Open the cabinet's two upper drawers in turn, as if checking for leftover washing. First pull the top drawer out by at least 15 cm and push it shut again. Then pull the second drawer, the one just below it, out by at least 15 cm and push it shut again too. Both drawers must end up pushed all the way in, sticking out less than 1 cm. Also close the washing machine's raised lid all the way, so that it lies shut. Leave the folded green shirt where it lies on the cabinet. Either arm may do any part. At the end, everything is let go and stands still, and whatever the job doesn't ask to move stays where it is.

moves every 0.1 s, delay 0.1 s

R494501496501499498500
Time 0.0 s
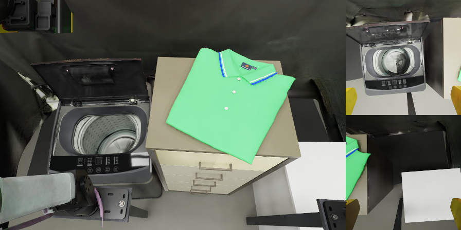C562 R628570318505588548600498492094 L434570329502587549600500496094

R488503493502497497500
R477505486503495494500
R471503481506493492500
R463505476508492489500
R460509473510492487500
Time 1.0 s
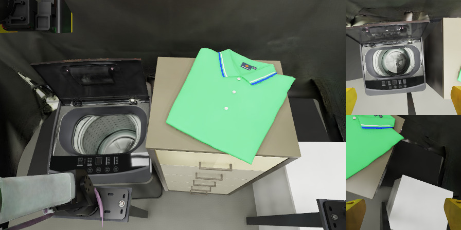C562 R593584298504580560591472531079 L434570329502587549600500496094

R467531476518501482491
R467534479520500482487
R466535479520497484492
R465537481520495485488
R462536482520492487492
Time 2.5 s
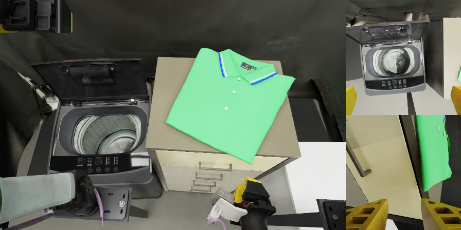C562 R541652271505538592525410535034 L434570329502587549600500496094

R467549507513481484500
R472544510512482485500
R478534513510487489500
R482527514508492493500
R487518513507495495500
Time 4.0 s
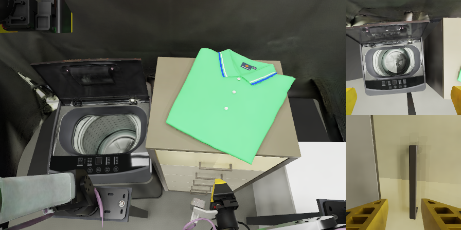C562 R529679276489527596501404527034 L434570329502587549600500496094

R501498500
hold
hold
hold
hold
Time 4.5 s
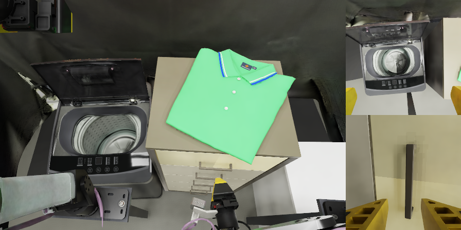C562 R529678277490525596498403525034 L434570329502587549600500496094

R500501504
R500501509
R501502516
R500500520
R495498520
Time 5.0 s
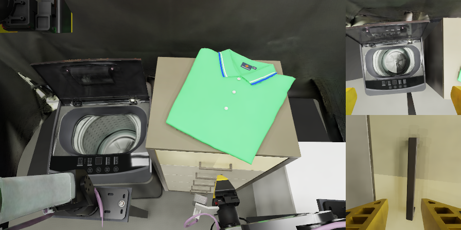C562 R532679280492526596497403526034 L434570329502587549600500496094

R488496518500498504500
R483494514500497506500
R482492512500497506500
R483492509500498506500
R485492507500498505500
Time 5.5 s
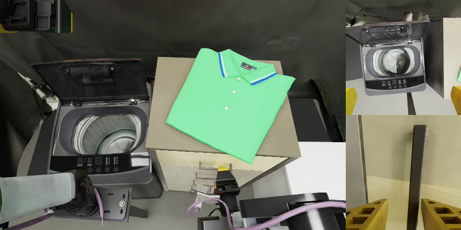C562 R533681287492526596495404526034 L434570329502587549600500496094

R487493505500498505500
R490494503500498504500
R492495502500499504466
R493495501499499503466
R494497500498499503486
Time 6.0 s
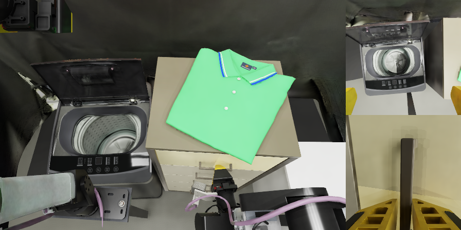C562 R531679289491523597498403523011 L434570329502587549600500496094

R494500499497498502490
R494500499497498502490
R494500499497498501490
R494500499497499501490
R494500499497499501490
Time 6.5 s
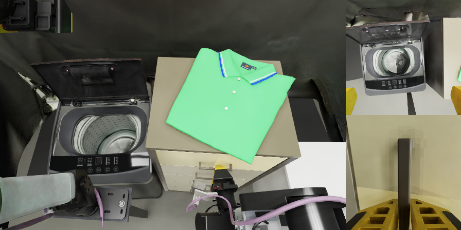C562 R531679289490523597499403523011 L434570329502587549600500496094

R494500493497499501490
R494500487497499501490
R493500474495499501490
R493500462494499501490
R492500445492498502490
R491499434491498502490
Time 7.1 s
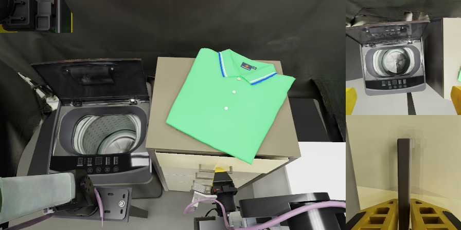C562 R531679285492524597499403524011 L434570329502587549600500496094

R491499428490498502490
R491500426490499502490
R491500428491500502490
R491500431491500502490
R491500440492501502490
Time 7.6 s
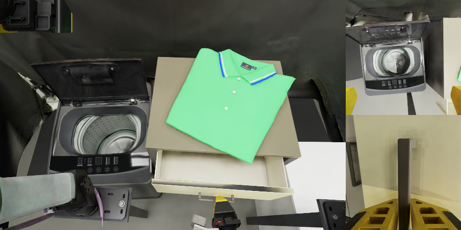C562 R529679262490534594499406534012 L434570329502587549600500496094

R491500448493501502490
R492500461495500502490
R492500471497500502490
R493500482
R493500489
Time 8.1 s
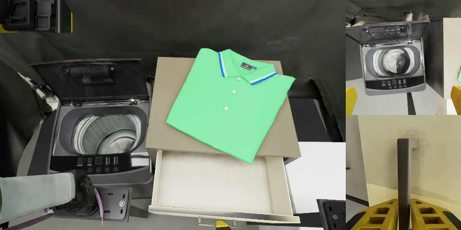C562 R528680246492541591500409541012 L434570329502587549600500496094

R493500492
R493500493501498502490
R493500493501498502490
R493500493501498502490
R493499493501497502490
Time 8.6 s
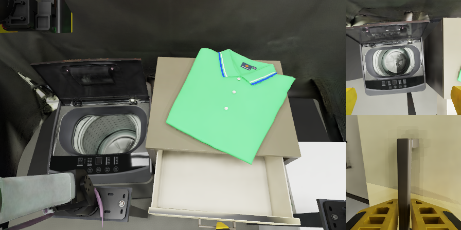C562 R528680246493542591501409542012 L434570329502587549600500496094

R493500494501497502490
R493500494501497502490
R493500494501497502490
R493500495501497502490
R493500495501497502490
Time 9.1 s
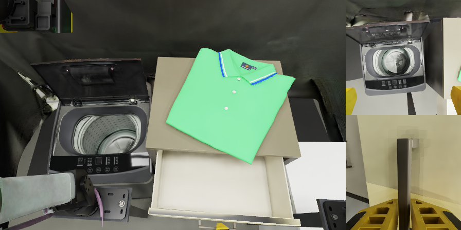C562 R528680245494542591501409542012 L434570329502587549600500496094

R493500496501497502490
R493500496501497502490
R493500496501497502490
R493500496501497502490
R493500496501497502490
R493500496501497502490
R493500496501497502490
R494500502501497502490
R494499508502497502490
R495499519503497502490
R496499531505496502490
R497499545507496502490
R498499558509497501490
R499499567511497500490
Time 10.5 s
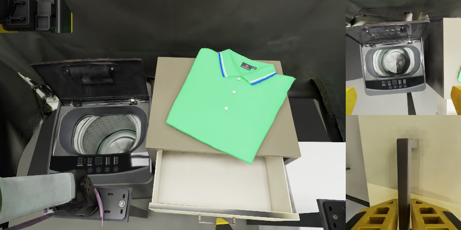C562 R528680250492542590501409542012 L434570329502587549600500496094

R499498571513497500490
R499498568513496500490
R498498563513495500490
R497498553512495500490
R497498544511496499490
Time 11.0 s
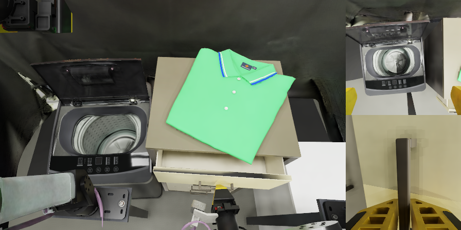C562 R530680275493534594502406534011 L434570329502587549600500496094

R496498534509496499490
R496498526506497499490
R495498519504497499490
R495499515503497498490
R496499512502497498490
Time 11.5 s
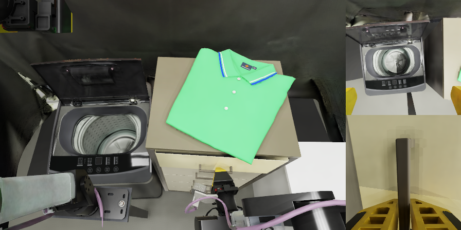C562 R531679288492528596501404528011 L434570329502587549600500496094

R496499510502498498490
R496499508502498498490
R495499509
R495499510
R495499512
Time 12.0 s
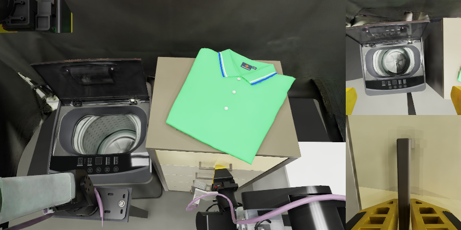C562 R531679289489527596500404527011 L434570329502587549600500496094

R495499509
R495499506
R495499503500501500523
R495498501500501500523
R496497499500501501518
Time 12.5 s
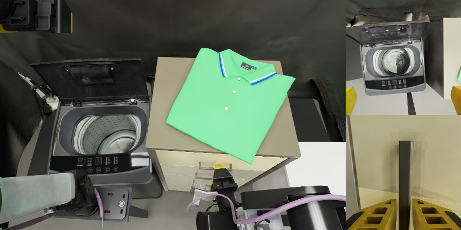C562 R529679289488526596499404526024 L434570329502587549600500496094

R507496497
R510496492
R508495486
R504500476502502502500
R504505469502502502500
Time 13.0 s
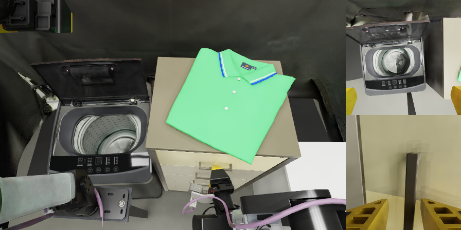C562 R527680285488528595497404528033 L434570329502587549600500496094

R509522469503503501500
R521542471503504498500
R532559482504504494500
R535564491505504493500
R529561499504504495500
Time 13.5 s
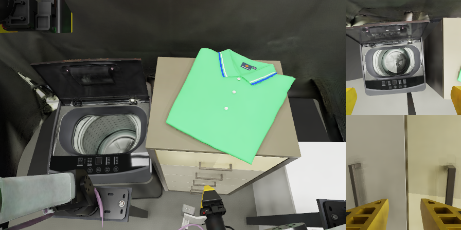C562 R522694272486528595502404529033 L434570329502587549600500496094

R522558504504503497500
R519548508503502498500
R518541512503501498500
R517529515503501498500
R513521515503501498500
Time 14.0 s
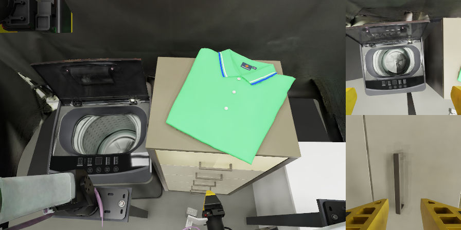C562 R526716272488528595501404528033 L434570329502587549600500496094

R511511513503501498500
R510505510503501498500
R512502506504500498500
R513502506504500498500
R514502506504500498500
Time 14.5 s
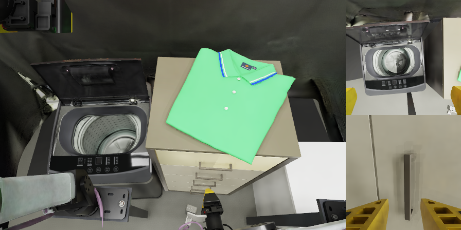C562 R526719274489529595501404529033 L434570329502587549600500496094

R515502507504500498500
R514501506504500497500
R511500505504500497500
R505498503503500499500
R501496502
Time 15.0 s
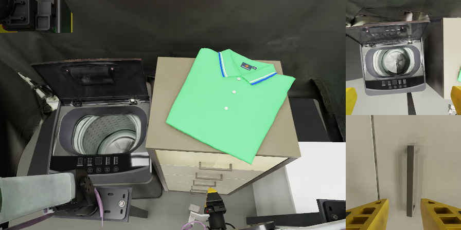C562 R529721275490527596499404527033 L434570329502587549600500496094

R499496501
R500497501
R500498500
R499498500
R498498499
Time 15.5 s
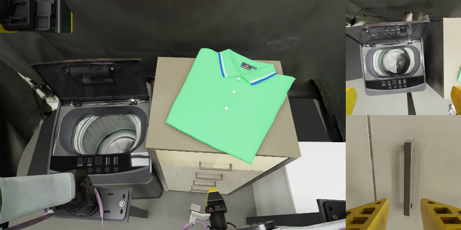C562 R530720276490526596499403526033 L434570329502587549600500496094

R497499499
R497498499
R497499499
R497499499
R497499499
R497499504 L495502505500497499500
R497500509 L490504509499494498500
R497501516 L481509518499489495500
R492500521 L474512525498485493500
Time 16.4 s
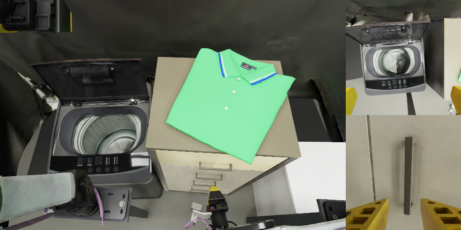C562 R533721278491526596497403526033 L432571331501588548600499500094

R486499521500499503500 L466515534499480491500
R481498519500498505500 L463516540500477489500
R478497514500497505500 L456519546501473488500
R480496512500497505500 L452523550501469486500
R482496508501497504500 L450528552500467485494
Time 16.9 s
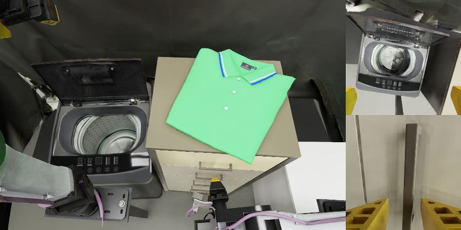C562 R533723286492527596496404526033 L417580343498590543596489527094

R485497507500498504500 L450532552500465485494
R487498505500498503500 L451538550500464485492
R491499504 L453541547500464485500
R494500502500499502467 L455547544500463485494
R495500500500499502467 L457551542499463485500
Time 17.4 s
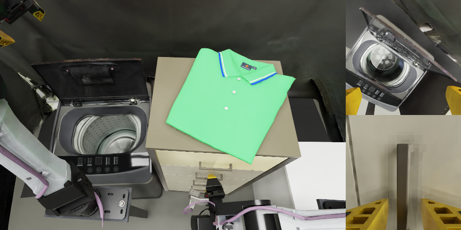C562 R530722288491527596497404526014 L396600363497593537569476568083

R496501500499499502487 L462557537499462485494
R496498500501499500490 L464561534499462485495
R497499500501499500490 L469566528498462485500
R497499500501499500490 L472569526498461485500
R496498494 L477571520498464486500
